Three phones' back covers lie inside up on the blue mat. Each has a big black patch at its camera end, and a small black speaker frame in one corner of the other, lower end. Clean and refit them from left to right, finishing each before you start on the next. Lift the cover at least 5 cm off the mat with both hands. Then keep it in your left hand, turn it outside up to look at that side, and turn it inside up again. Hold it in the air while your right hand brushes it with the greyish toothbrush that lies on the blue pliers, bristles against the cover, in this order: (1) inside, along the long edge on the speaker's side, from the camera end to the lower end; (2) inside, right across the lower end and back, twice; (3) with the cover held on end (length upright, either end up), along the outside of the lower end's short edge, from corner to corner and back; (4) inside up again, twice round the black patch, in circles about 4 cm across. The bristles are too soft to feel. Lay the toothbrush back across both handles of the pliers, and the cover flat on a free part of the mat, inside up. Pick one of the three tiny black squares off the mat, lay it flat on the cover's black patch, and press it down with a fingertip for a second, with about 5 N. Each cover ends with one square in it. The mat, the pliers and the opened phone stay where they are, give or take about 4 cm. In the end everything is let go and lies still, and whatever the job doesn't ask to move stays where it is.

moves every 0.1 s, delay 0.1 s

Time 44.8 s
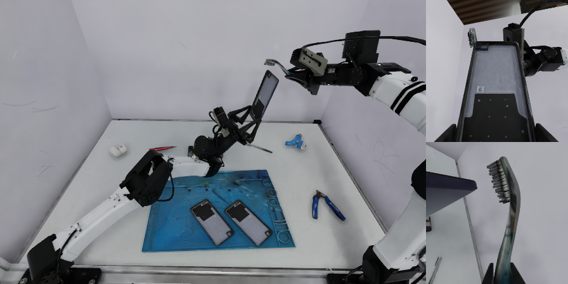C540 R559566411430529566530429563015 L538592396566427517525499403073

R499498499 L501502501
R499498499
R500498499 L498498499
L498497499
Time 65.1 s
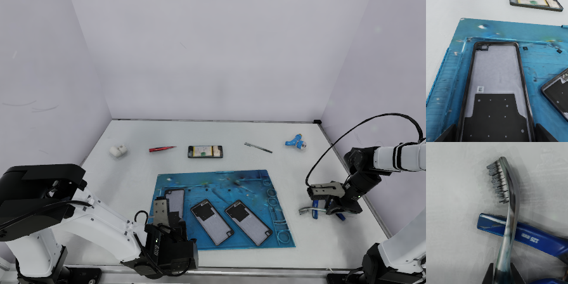C540 R599659347472596497505504600015 L469660338499551586599491506073

R502501505 L483508501502500511490
R502501503 L485506500501500509490
R502500502 L488504499500500506490
L492503499500500504490
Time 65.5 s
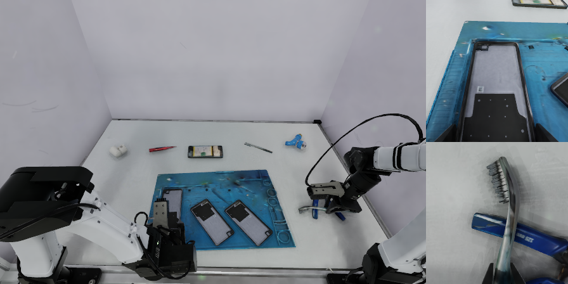C540 R599660348472596499505503600015 L466662339496549587600497506073

L493502499500500503490
L495502499
L496502499
L497502499
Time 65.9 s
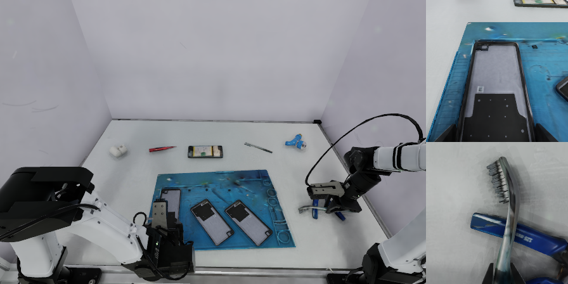C540 R599660349472596499505502600015 L465662339495548587600499506073

L498502499
L498502499
L498502499
L498502499
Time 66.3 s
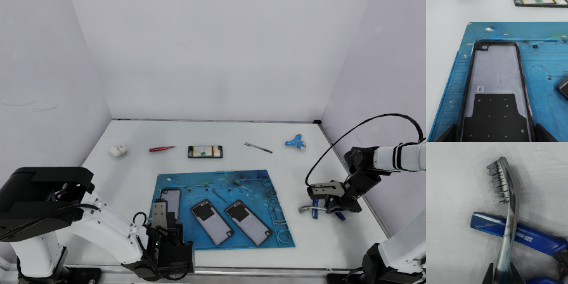C540 R599660349473596499505502600015 L465662339495548587600500506073

L498502499
L498501499
L498501499
L499501499
hold
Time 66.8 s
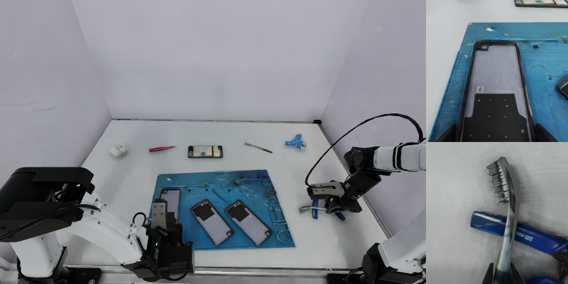C540 R599660348473596499505502600015 L465662339495548588600500506073

hold
R500500501500500501526 L499502500499500501520
R500500501500500501526 L499501500499500501520
R500500501500500500522 L500501500499500501516
L506500500
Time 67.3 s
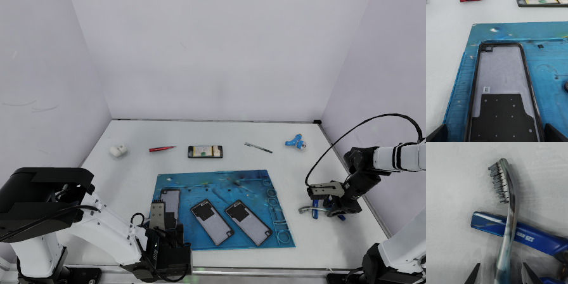C540 R599660348473596498505503600038 L463662339494547588600502506091

R499499502 L507501500498500498500
L507501500498500498500
L507500500
R500485498 L510486500499501496500
R500470495499500501500 L513471500499501495500
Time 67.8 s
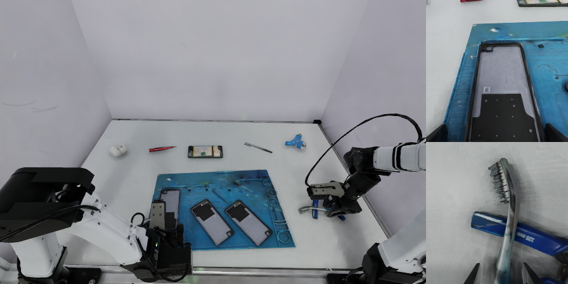C540 R599660348473596498505503600039 L463662339493547588600503506092

R499457492498500501500 L509466500495507499500
R498449490497500501500 L506462502492513503500
R499453495499500501500 L502461505492517507500
R500460499500500500500 L499466508491520510500
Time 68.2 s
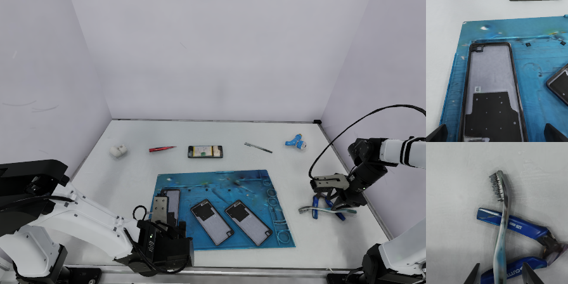C540 R599649349473596499505502600039 L466656337499557582600503499092

R500474500 L503472512492521512500
R500484498 L507476515492523512500
R499491495 L510480519492524512460
R500493496 L514482522492524511460
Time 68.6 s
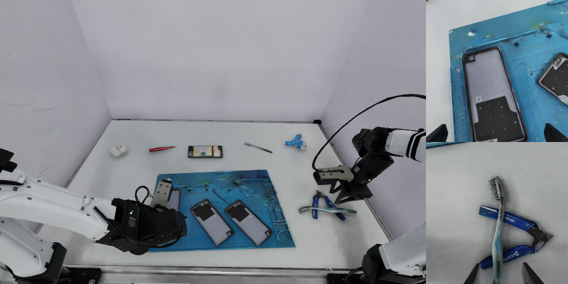C540 R599643349473596499505503600039 L465651339507569572597512479085

R500493498 L519482525492524510460
R500493499 L520482525491525509468
R500494500 L518485525491525510474
R500496501 L515490524490525511489
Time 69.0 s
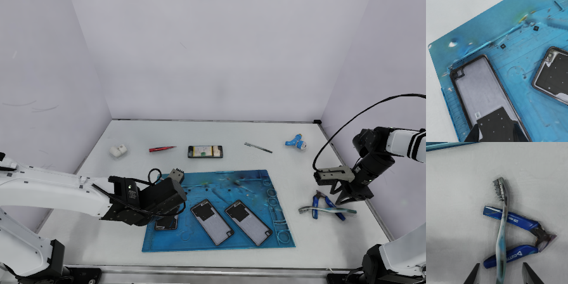C540 R599642348473596498505503600039 L468648346513579559589517457027

R500498502 L514493523490525512500
L514493522490525511500
L513492523490524511500
L512492523491524510500
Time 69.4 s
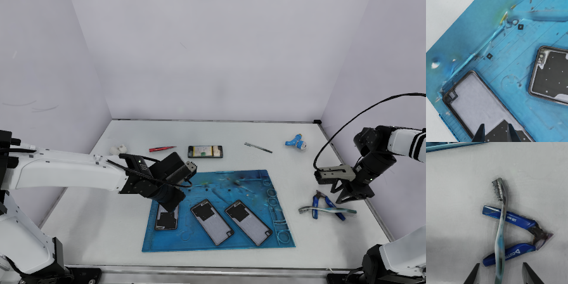C540 R599641349473596499505502600039 L472648352515589543574518436021

L511494523490524511500
L509496523490524511500
L508497522490524511500
L506498522490523512500
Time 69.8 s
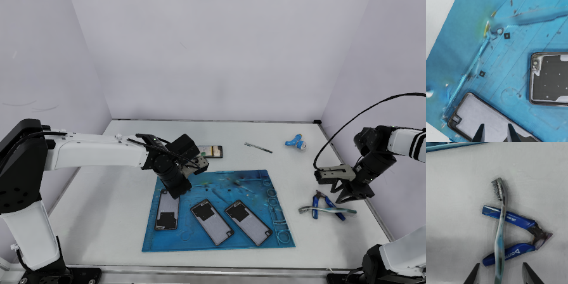C540 R599641349473596499505502600039 L476649359514596526557514419021

L505498521490523512500
L504498521489523512500
L502498519490522512500
L498498516490520511500
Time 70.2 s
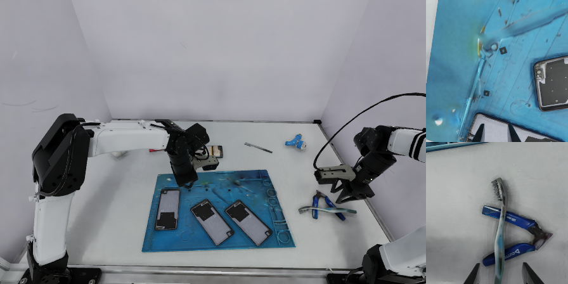C540 R599641349473596499505502600039 L480650366509599510537507407021

L496497512492517511500
L494495506495512508500
L492497502498507506500
L491498499501504504500
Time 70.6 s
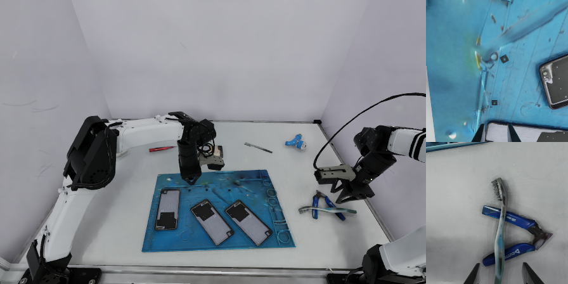C540 R599641349473596499505502600039 L482652370502600500521499402021

L493500502503502503500
L495503503503500502500
L496504504504500502500
L497503505504500501500
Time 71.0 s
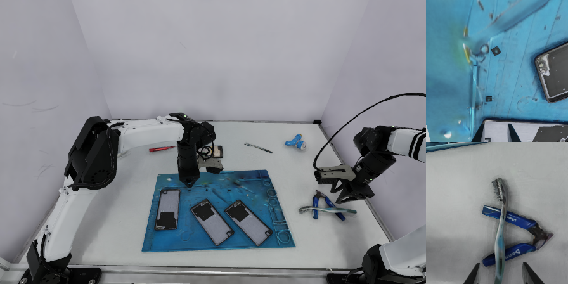C540 R599641349473596499505502600039 L480653368499600496519497402021

L499501507505500500500
L499499508505500500500
L500498508505500500500
L500497508505499500500
